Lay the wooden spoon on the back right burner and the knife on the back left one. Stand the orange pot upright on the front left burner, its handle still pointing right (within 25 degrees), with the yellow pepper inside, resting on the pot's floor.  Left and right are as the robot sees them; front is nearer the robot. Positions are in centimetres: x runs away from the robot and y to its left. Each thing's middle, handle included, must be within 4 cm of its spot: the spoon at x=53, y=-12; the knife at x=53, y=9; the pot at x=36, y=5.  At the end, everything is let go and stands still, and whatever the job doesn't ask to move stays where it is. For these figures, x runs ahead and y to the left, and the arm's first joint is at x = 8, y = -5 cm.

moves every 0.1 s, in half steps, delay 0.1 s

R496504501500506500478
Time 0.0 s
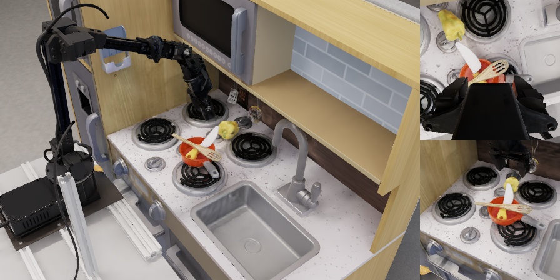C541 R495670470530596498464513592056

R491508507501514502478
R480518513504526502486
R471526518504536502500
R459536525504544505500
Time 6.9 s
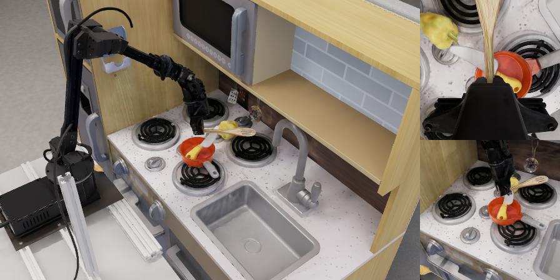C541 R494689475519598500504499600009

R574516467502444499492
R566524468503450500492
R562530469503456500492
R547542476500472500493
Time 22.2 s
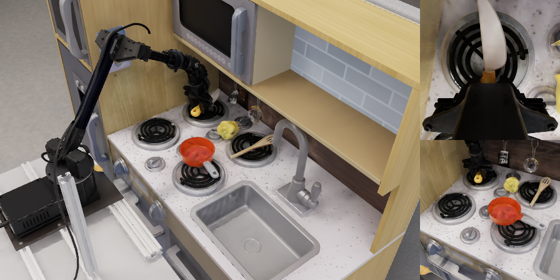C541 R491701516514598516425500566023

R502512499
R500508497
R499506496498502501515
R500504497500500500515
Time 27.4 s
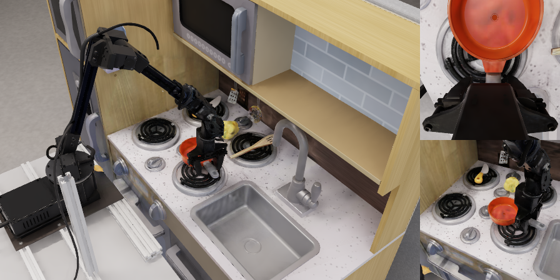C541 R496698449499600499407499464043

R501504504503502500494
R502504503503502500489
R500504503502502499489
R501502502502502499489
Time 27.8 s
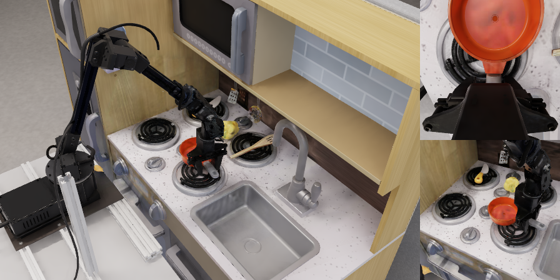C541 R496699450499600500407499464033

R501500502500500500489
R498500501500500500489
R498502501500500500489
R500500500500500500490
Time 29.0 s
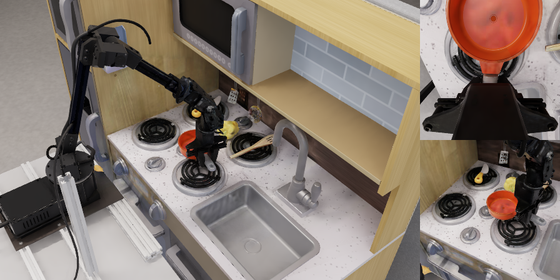C541 R496692450498600500406498465019

R508490501
R507490499
R507490499
R508492501
R506492501
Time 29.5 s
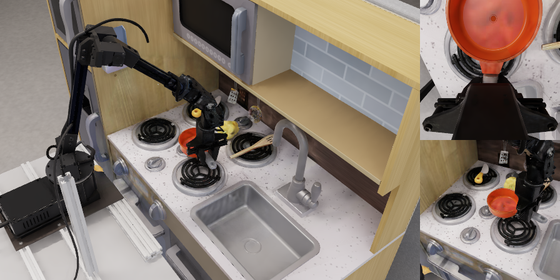C541 R496691450499600500406499465019

R503496500
hold
hold
hold
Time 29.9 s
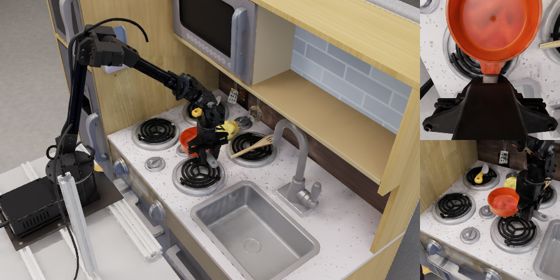C541 R497690450500600500406500465019

R489500512500498500490
R477500523
R455502549500494500490
R432506569501486502490
R415508583500482503490
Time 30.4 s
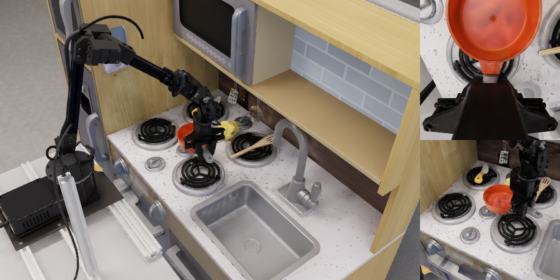C541 R493689455500600500406500465019

R410508589500482503490
R413506587501482502490
R418508577501482502490
R435516559500486500490
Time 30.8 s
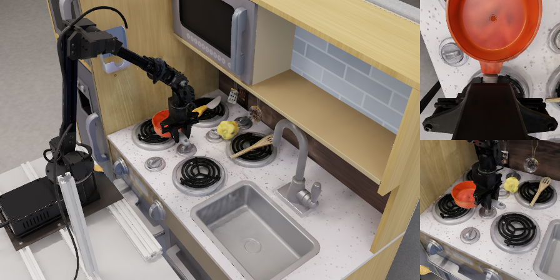C541 R478690470499600499410499456019

R448524544498488501490
R466534522500494503490
R479540506
R488536497
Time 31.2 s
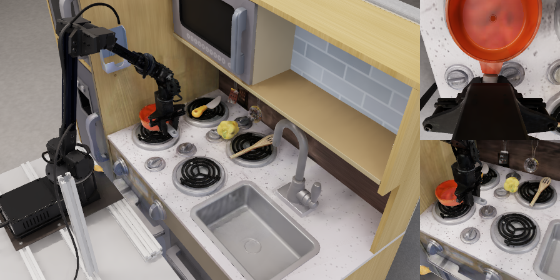C541 R472693478501600501413501451019

R489532496
R490526497
R489522496
R489516496
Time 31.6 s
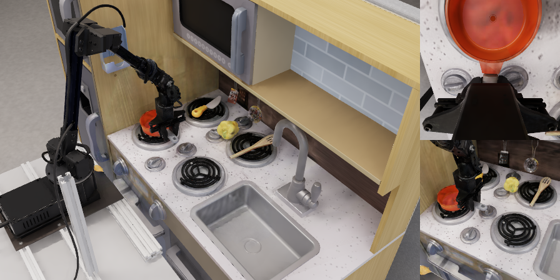C541 R472697478501600500413501451019

R490510497
R490508497497500502518
R490508497497500502518
R492508499500500503513
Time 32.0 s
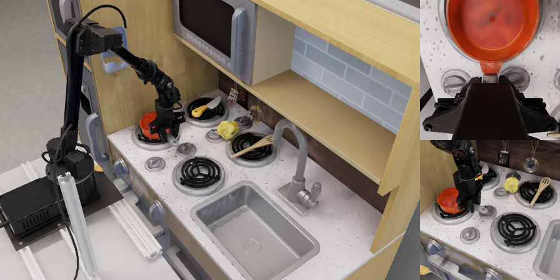C541 R471698478500600500413500451028

R490508497
R493506498
R495504497
R498502497
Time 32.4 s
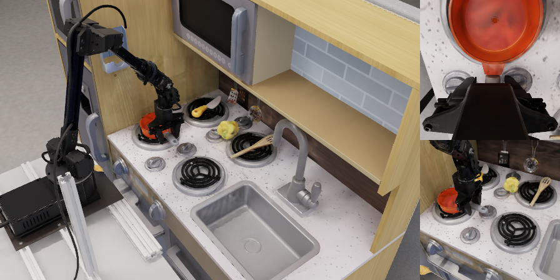C541 R471698478499600500413499451035

hold
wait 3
R501480502502506499500
R502458503503510498500
R517440505509526495521
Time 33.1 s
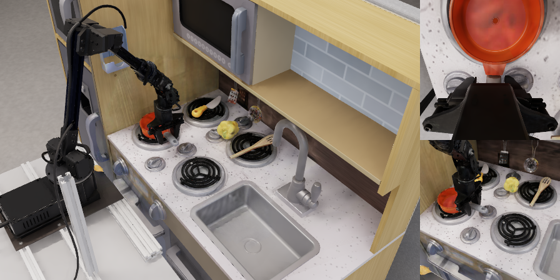C541 R470697478500600501412500453035

R529430508513540494521
R550452511519554495513
R566474516522562493500
R576490512522568493500
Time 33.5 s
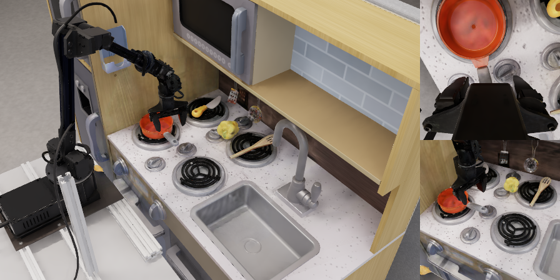C541 R474688480503600509402504479055

R577496513523566490500
R576500512521566491500
R573498511522566493500
R574498513522564493500
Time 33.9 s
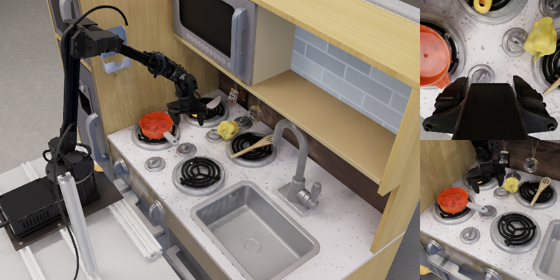C541 R486688484515597519404509527055

R574498513522564493500
R567498511521558494500
R562498507516552495500
R548498506511536494500
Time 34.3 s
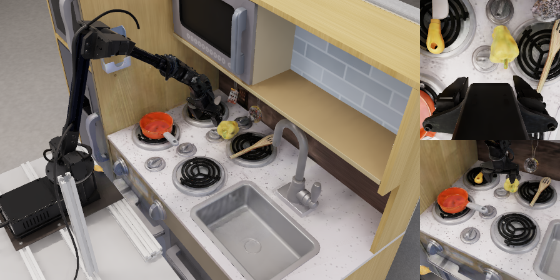C541 R498689488527593524426504567055

R534498504508522494500
R521496501505510496500
R513494500
R512494498
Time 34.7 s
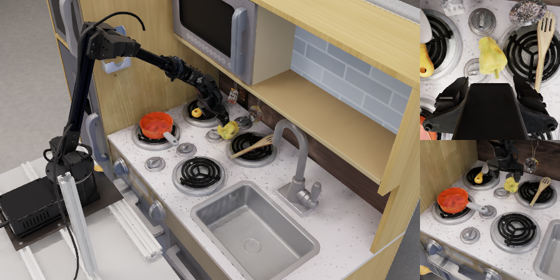C541 R503689489532592524436502577055

R510496500
R510496500
R510494500
R507494499
R504498499
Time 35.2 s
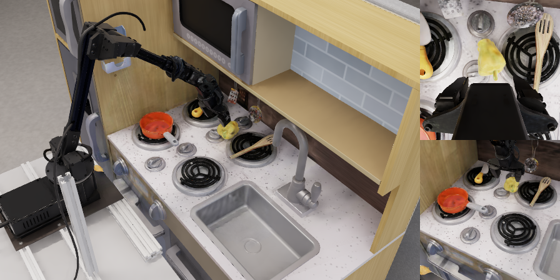C541 R504689489533591524437502578055

hold
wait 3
R507516505
R514530512
R518544514498502501500
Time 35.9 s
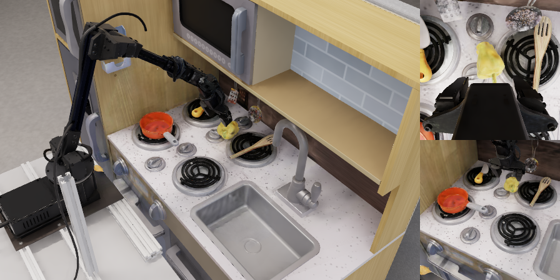C541 R505690490534591525437502578055

R518550514
R513544510
R511538507
R508528507
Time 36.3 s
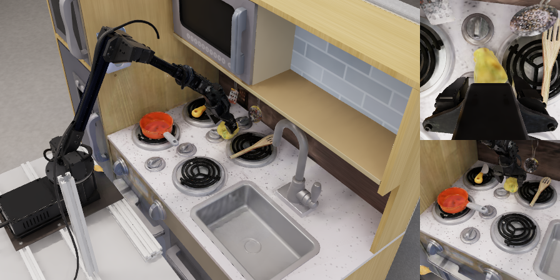C541 R508698492534591524437503578055

R507524505
R505518503
R504514505
R501508502
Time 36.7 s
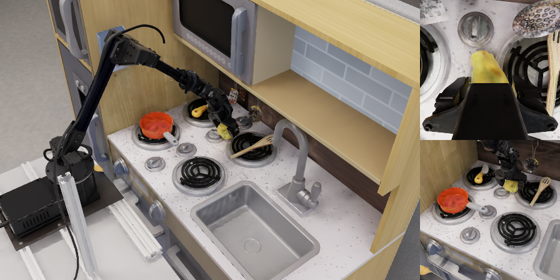C541 R510702493534591524437503578055

hold
hold
hold
R498500501501502502494
R498502501501502502494
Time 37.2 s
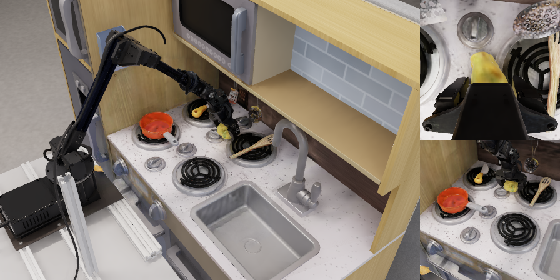C541 R510703493534591524437503578054

R500500500501500502489
R500500500501500502489
R500500500500500500489
R498500501500500500489
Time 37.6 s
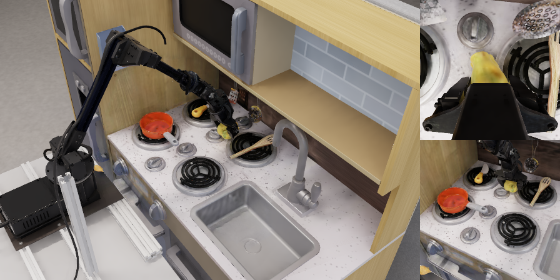C541 R510703493533591524437502578046

R498500501500500500494
R500500500500500500494
R488484497500498500494
R477464493498498501504
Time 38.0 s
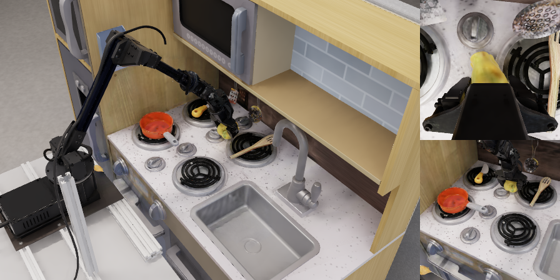C541 R510702493533591524437502578045

R469446486
R468432485
R470438485
R476448486
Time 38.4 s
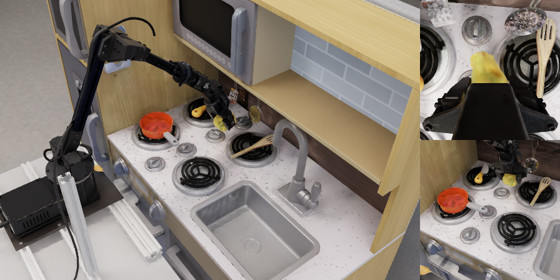C541 R507692491535590525438502579045

R485472491
R489492496
R490502497
R490502497
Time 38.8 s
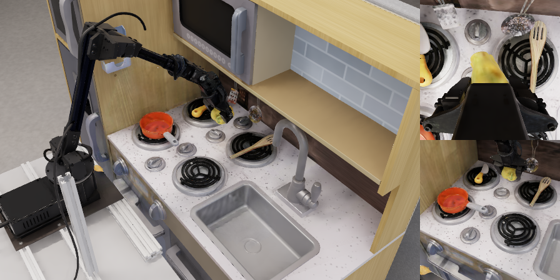C541 R506687490536590525439502579045

R490502497
R490502497
R493502498
hold
hold
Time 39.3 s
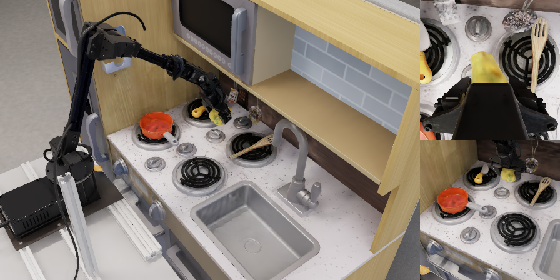C541 R505687489535591525438502579045

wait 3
R486500501498500501490
R471498502
R441496506
R420492512
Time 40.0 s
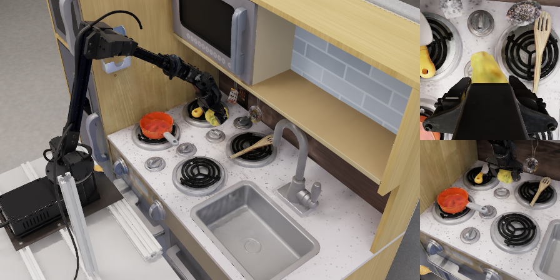C541 R501688489533592523439502579045

R401488517
R392484522502496496490
R387484521503494495490
R386484524505494496490
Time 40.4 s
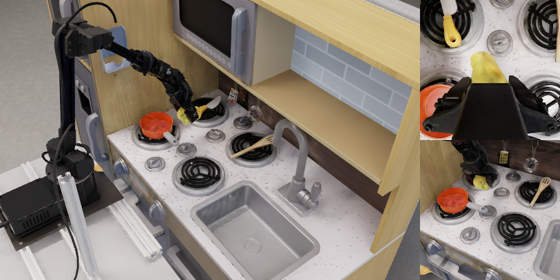C541 R482686490533592520441504581045

R393492523504494499490
R401500523503492500490
R440526517500492500490
R474544513500494500490
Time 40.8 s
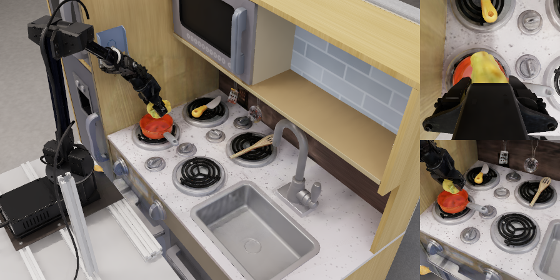C541 R463685494535591524439502580044

R495548507
R501546502
R502534503
R504528502
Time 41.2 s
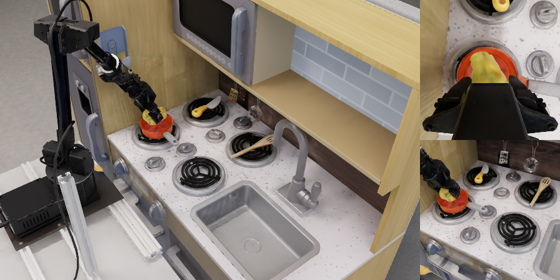C541 R461693495535591524438503578044

R502522503
R503518500
R504512502
R503506500
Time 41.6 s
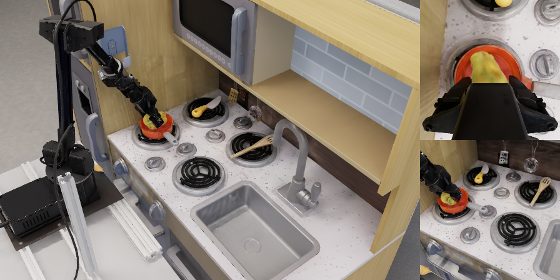C541 R461696496535591523438504578044

R503504500
R504502502
R504502502
hold
hold
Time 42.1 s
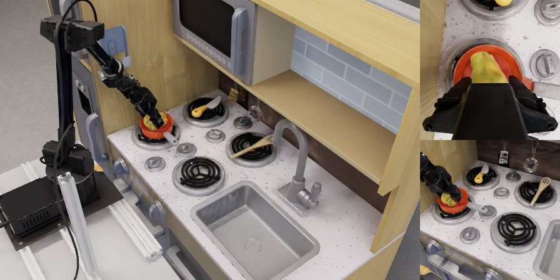C541 R461697496534591524438503578044

hold
hold
hold
R498500501500500500514
R498500501500500500508
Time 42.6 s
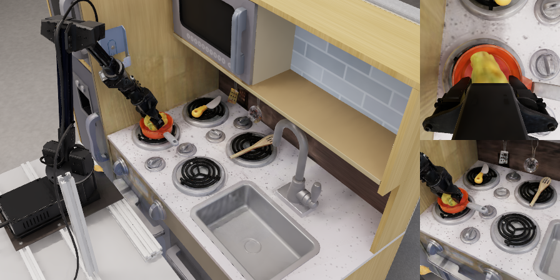C541 R461697495534591524438503578045

R500500500500500500505
hold
hold
hold
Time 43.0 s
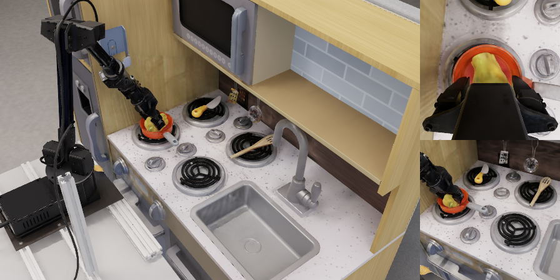C541 R461697495534591524438503578052

R497484500
R495468497
R495446494
R496430488
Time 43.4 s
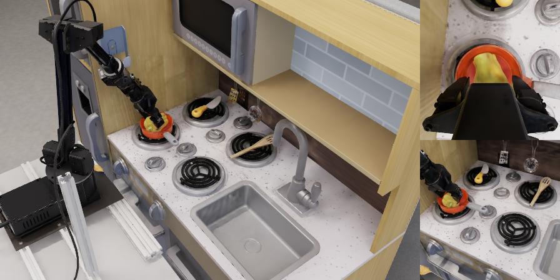C541 R461694495533591524438502578052

R509426473
R521426455
R537440440
R545452434
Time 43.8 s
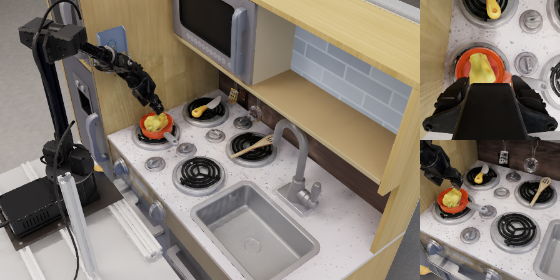C541 R463680490533591526435502576052

R538468445498506501500
R528478455498506501500
R514488476
R504496486
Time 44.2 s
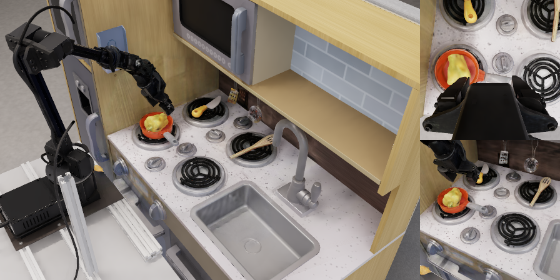C541 R470674482535590525437503577052

R497500492
R495502494
R496500495
R495502494
R498500497
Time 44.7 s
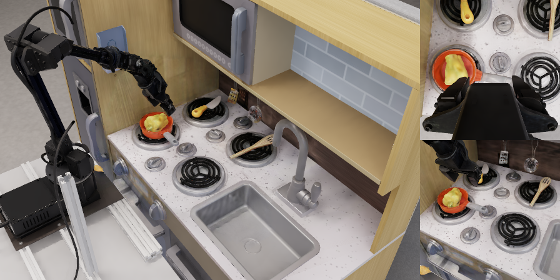C541 R470674481535591525437503578052

hold
hold
hold
hold
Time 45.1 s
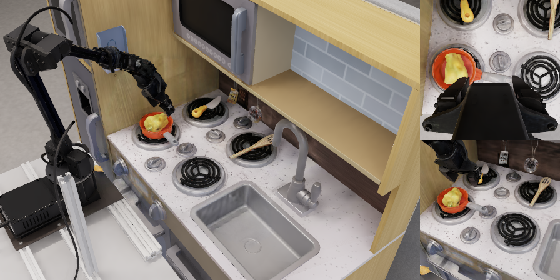C541 R470674481534591525437503578052

hold
hold
hold
hold
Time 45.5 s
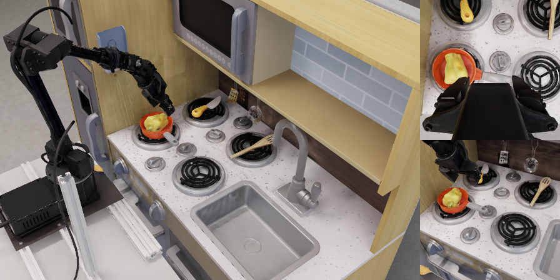C541 R470674481534591525437503578052

hold
hold
hold
hold
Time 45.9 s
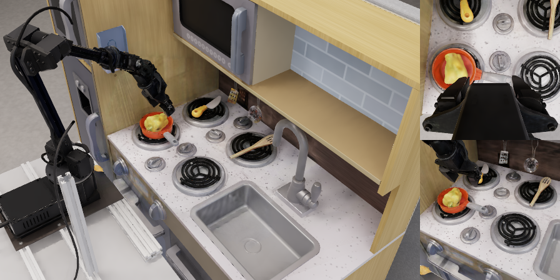C541 R470674481534591525437503578052

done
